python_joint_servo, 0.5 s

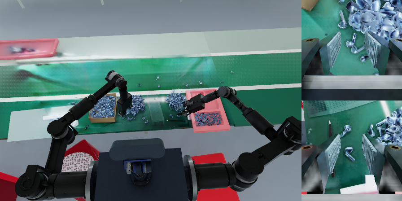R joints -11 24 -86 121 62 -69, 488 -255 63, 13 59 -80, 98 -22 0, 32. L joints -2 92 -44 93 -92 85, 497 112 57, 4 6 -100, 76 -65 0, 35. Camera -136 -35 1152, 56 -2 -83, -6 -100 -1
right.servo_j([-0.192, 0.425, -1.493, 2.114, 1.084, -1.205])
right.gripper.move(0.032)
left.servo_j([-0.033, 1.597, -0.771, 1.617, -1.601, 1.484])
left.gripper.move(0.035)

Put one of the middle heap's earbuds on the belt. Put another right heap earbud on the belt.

right.servo_j([-0.228, 0.419, -1.508, 2.101, 1.044, -1.206])
right.gripper.move(0.035)
left.servo_j([-0.007, 1.584, -0.797, 1.634, -1.579, 1.472])
left.gripper.move(0.038)
